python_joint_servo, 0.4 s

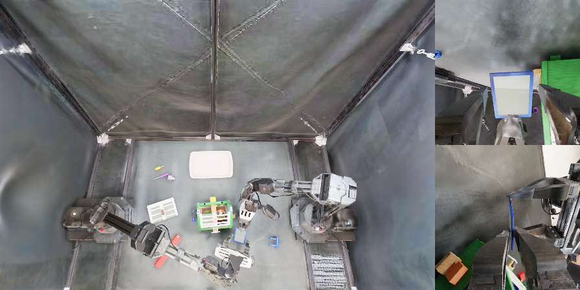R joints -17 5 33 48 67 159, -53 -127 104, -68 13 -72, -66 31 68, 2. L joints -24 54 -40 48 81 70, -92 -116 71, 66 -31 -68, 31 94 -12, 61. Camera -208 8 1243, 44 -2 -90, 0 -100 3
right.servo_j([-0.292, 0.081, 0.567, 0.844, 1.176, 2.767])
right.gripper.move(0.002)
left.servo_j([-0.421, 0.938, -0.705, 0.833, 1.415, 1.223])
left.gripper.move(0.061)

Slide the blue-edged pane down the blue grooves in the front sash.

right.gripper.move(0.000)
left.servo_j([-0.444, 0.925, -0.725, 0.824, 1.456, 1.231])
left.gripper.move(0.062)
